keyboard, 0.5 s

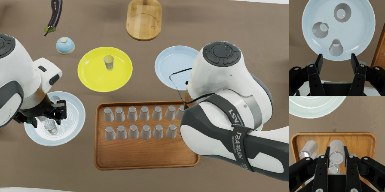R 152 772 332, 1 100 1, 4 1 -100, 27. L -253 762 335, 1 100 1, 99 -1 12, 61. Camera 850, 2 87 49, 100 -2 0

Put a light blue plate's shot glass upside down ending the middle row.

R> a5 f11 x27 L> f16
